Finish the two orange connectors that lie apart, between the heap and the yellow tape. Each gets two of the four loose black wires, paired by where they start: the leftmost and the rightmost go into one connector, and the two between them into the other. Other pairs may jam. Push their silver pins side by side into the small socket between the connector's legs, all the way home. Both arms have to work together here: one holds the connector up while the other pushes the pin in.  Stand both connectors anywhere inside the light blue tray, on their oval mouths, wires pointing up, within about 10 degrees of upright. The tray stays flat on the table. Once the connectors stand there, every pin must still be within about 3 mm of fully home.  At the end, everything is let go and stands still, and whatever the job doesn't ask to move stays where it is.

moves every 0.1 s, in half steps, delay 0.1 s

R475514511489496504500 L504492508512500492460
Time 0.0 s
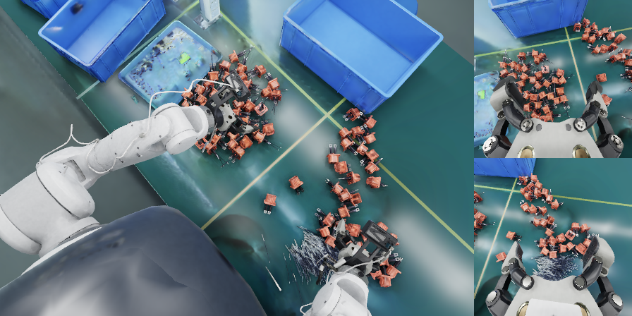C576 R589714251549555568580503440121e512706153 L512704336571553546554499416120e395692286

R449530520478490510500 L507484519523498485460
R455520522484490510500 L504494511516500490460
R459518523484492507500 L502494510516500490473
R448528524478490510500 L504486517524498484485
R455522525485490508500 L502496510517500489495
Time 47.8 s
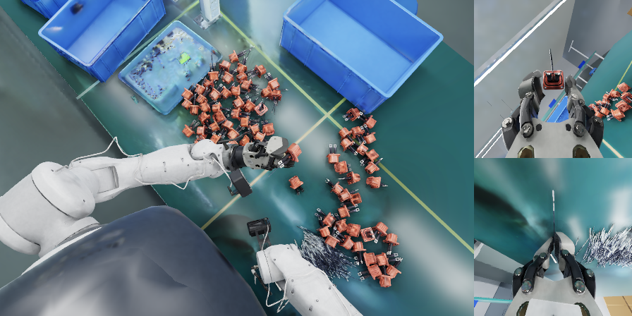C576 R531764230498600503597501525001e573655182 L537685295582445485542576451042e410698283

R497502497
R497488497
R497476497
R499444504502502501500
R501420511502504504500
R502412528505514512500e510476457
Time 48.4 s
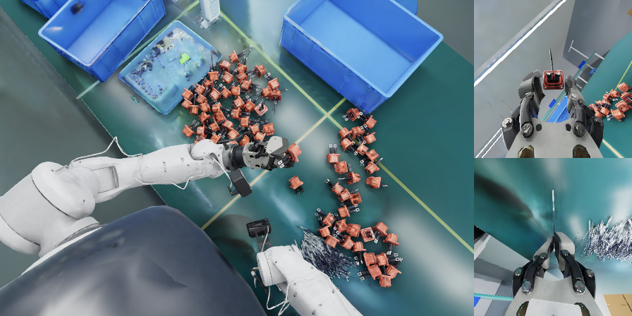C576 R530757229496600502597503524001e574652180 L537685295582445485542576451042e410698283

R504414542506524521500e507486448
R503416547508530525500
R503418549508528525500
R506416549508528525500
R507416548506530524500
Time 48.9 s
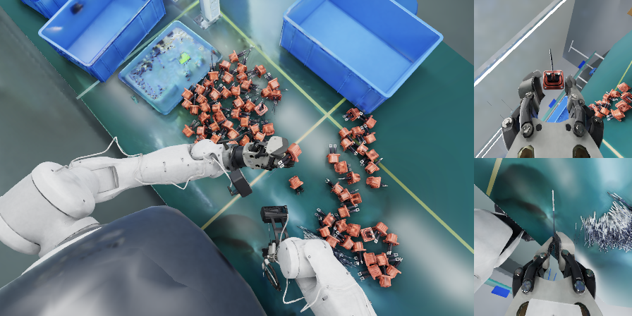C576 R528736238477597509597523503001e576648170 L537685295582445485542576451042e410698283

R507416548506530524500
R507416548506530524500
R507416548506530524500e498508480
R507416548508528525500e497510485
R503418547507528526500
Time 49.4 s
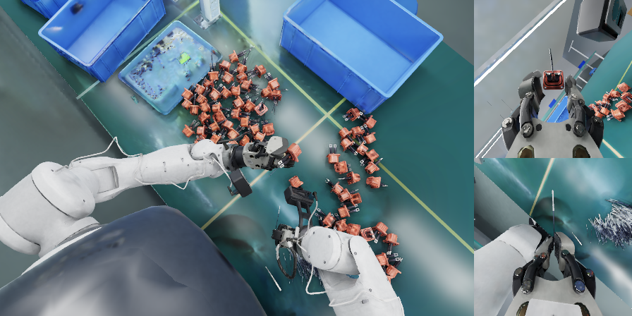C576 R528715250460589522587545479001e576646165 L537685295582445485542576451042e410698283

R507420545505530525500
R505418546506530524500
R504418545508530525500
R504418545507530526500
R505420544505530525500
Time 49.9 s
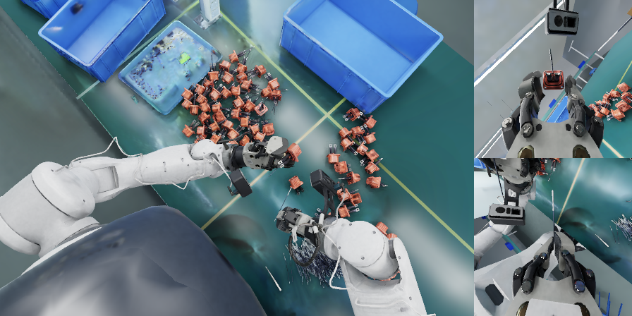C576 R528694261447576538565565461001e576647163 L537685295582445485542576451042e410698283

R503424547506528524500e498518506
R498428546506526524500e497522510
R488468537504514514500
R484504526502504504500
R482516519
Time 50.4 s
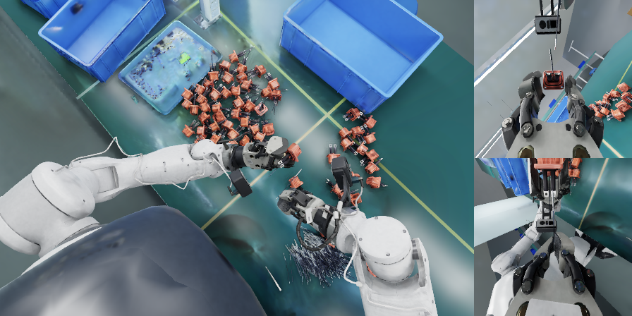C576 R527680272444565552545576452001e576650165 L537685295582445485542576451042e410698283

R487514515
R488512514
R491510511502502501500e502490507
R489508509e502486504
R494508508
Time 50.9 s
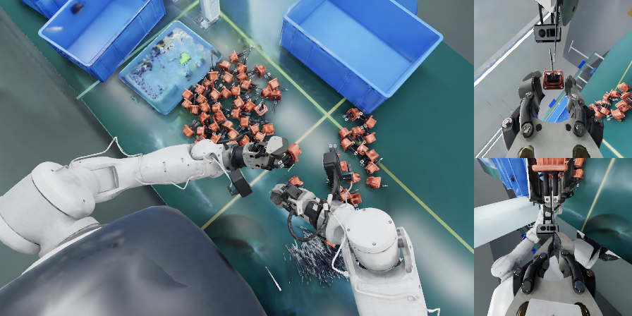C576 R524683276444564552543577452001e575651168 L537685295582445485542576451042e410698283

R492506509
R494504508
R496502505
hold
hold
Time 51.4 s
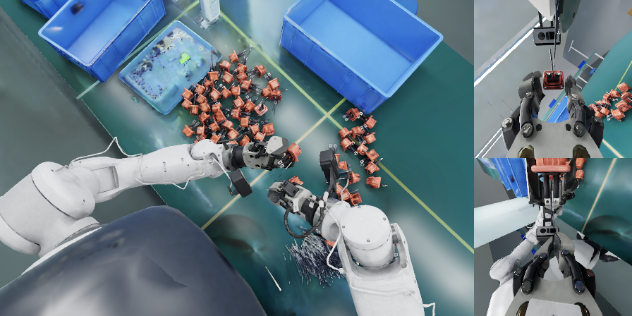C576 R522684277444564553543576452001e576651170 L537685295582445485542576451042e410698283

hold
R495504506499502502500
R490508512
R490508512
R493508512500500503500
R497508510
R499506510e504484508
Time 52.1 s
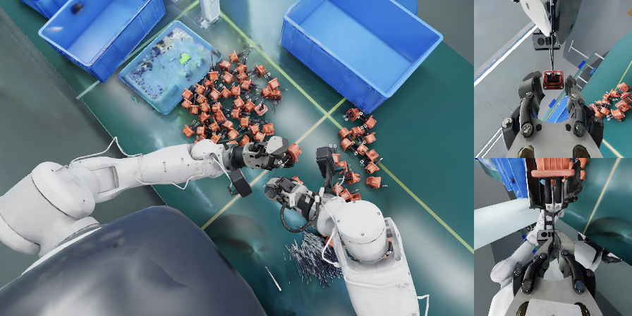C576 R521686280444564553542577452001e575652172 L537685295582445485542576451042e410698283

R505502509e505478507
R511500509
R512498510
R512498510
R514498512
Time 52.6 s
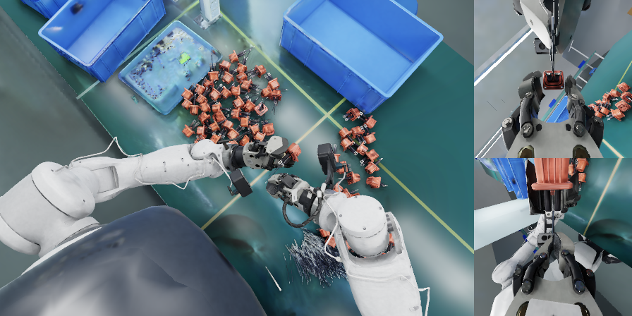C576 R522686282444563553541577452001e576650174 L537686295583446485542576451042e410698283

R511500512
R508500509
R509500508
R511500509e502482507
R511500509e502482507
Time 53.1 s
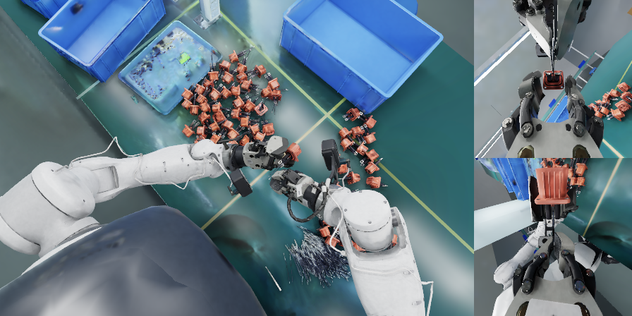C576 R524687284443563553541577452001e576649176 L537686296583446485542576451042e410698283

R508500506
R506498505
R503498503
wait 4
R502498501500502500514
R502500501500502500510
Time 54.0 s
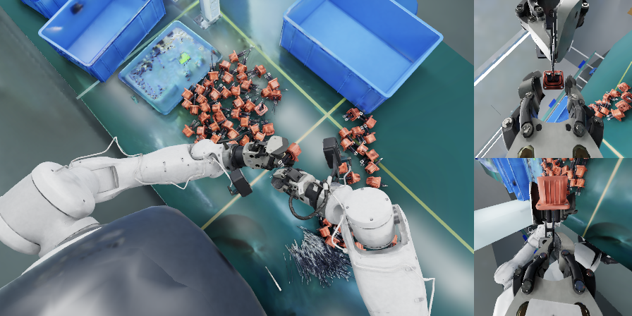C576 R525687285443563553541577451002e576647177 L537685296583445485542576451042e410698283

R500500500500500500506
hold
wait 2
R501496496
R504492493
R513482485
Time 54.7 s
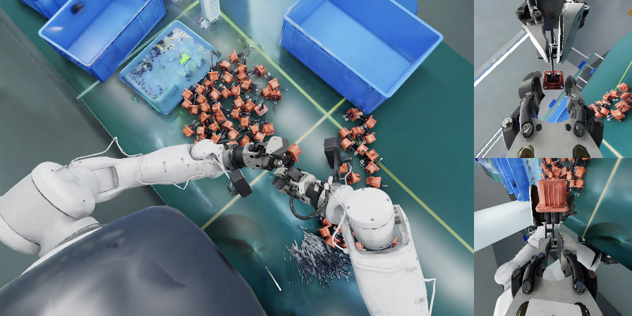C576 R526686285444564553541577451010e576647176 L537685295582445485542576451042e410698283

R521472476
R524478478500496497500 L488508529492490504490
R521488484500494494500 L478514557482482506490
R517496489500494494500 L475516552484484507490
R517514496501490490500 L476516550484486507490
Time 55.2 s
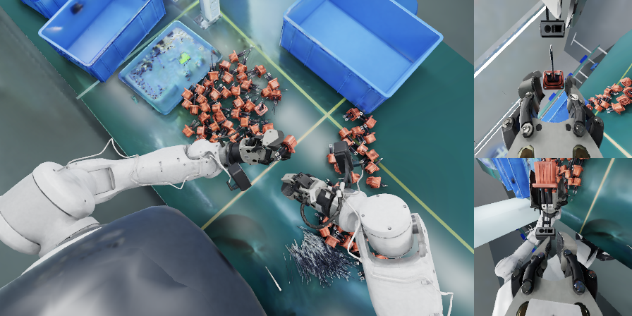C576 R530682280443565551544576453010e577644173 L535687302585447496544574448042e407698281

R514530502500484487500 L471516559481484507490
R507530504501486490500 L475514552485484506490
R507530504499486489500 L473516551485484506490
R510534503497484487500 L470518558481484507490
R509530505499486489500 L472516552484486507490
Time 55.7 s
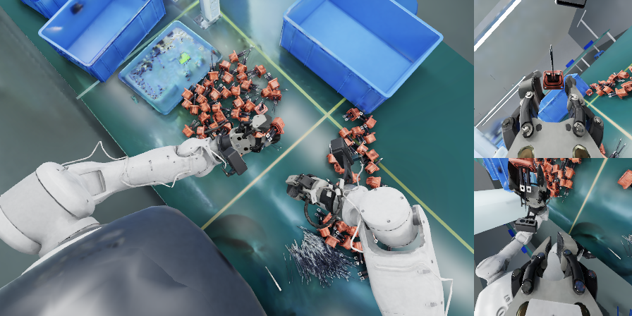C576 R534689280444571543559570460010e576642177 L528692318587454519548567443042e401697279

R509530505499484489500 L469514550485484506490
R510532503499482489500 L466516555479484506490
R510530503499486489500 L468516551482486506490
R510530503499486489540 L466516550485486506490
R507532504500482487540 L462518554482484506490
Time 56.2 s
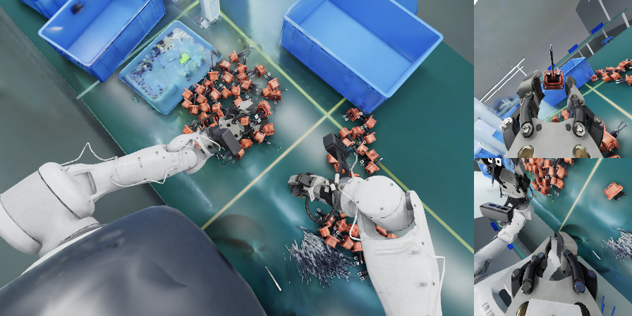C576 R536696281446576537570564469016e576641183 L521695331585462536552560440042e396695277

R507530504499484489537 L463516550482484506490
R509530502499486489519 L463516547481486505490
R512532505500484487508 L459518552481486505490
R510532503499484489500 L462516549483486504490
R509530502499486489500 L460516547483486504490
